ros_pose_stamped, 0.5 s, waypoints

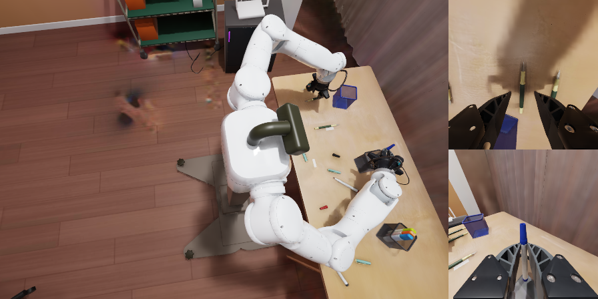R 624 20 139, 62 71 -35, 74 -67 -5, 10. L 451 398 52, 17 3 -99, -21 98 0, 44. Camera -130 -199 1060, 4 33 -94, 99 -13 0
right_pose: {position: {x: 0.6243, y: 0.0201, z: 0.1393}, orientation: {x: -0.756, y: -0.319, z: -0.513, w: 0.251}}
right_gripper: {position: 0.0102}
left_pose: {position: {x: 0.4507, y: 0.3981, z: 0.0520}, orientation: {x: -0.106, y: 0.991, z: 0.007, w: 0.084}}
left_gripper: {position: 0.0444}

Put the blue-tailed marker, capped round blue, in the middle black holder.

right_pose: {position: {x: 0.6226, y: 0.0222, z: 0.1086}, orientation: {x: -0.757, y: -0.322, z: -0.509, w: 0.253}}
right_gripper: {position: 0.0235}
left_pose: {position: {x: 0.4507, y: 0.3987, z: 0.0522}, orientation: {x: -0.106, y: 0.991, z: 0.008, w: 0.084}}
left_gripper: {position: 0.0450}
